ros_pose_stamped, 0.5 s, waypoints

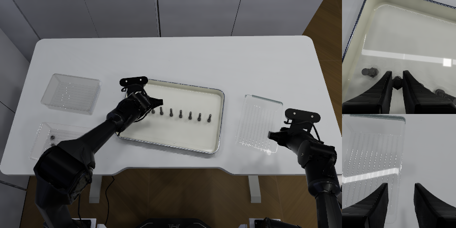R 279 -356 121, 56 -12 -82, -21 -98 0, 29. L 418 108 61, 48 6 -87, 12 -99 0, 12. Camera -14 -14 869, 44 2 -90, 1 -100 -2
right_pose: {position: {x: 0.2792, y: -0.3556, z: 0.1211}, orientation: {x: 0.949, y: -0.099, z: 0.297, w: 0.031}}
right_gripper: {position: 0.0290}
left_pose: {position: {x: 0.4184, y: 0.1077, z: 0.0606}, orientation: {x: -0.966, y: -0.058, z: -0.252, w: 0.018}}
left_gripper: {position: 0.0121}

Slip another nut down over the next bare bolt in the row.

right_pose: {position: {x: 0.2790, y: -0.3552, z: 0.1211}, orientation: {x: 0.949, y: -0.100, z: 0.297, w: 0.032}}
right_gripper: {position: 0.0297}
left_pose: {position: {x: 0.4198, y: 0.1075, z: 0.0434}, orientation: {x: -0.969, y: -0.065, z: -0.236, w: 0.028}}
left_gripper: {position: 0.0000}
